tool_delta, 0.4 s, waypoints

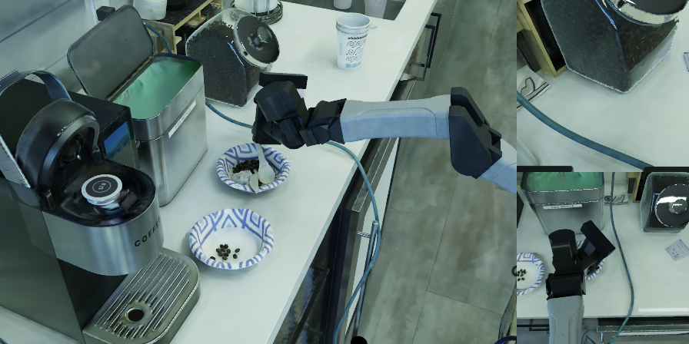R -4 726 1012, -35 32 88, 93 23 29, 7. Camera 790, 0 64 77, 100 0 0

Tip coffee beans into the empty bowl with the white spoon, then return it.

R497504504498500501493
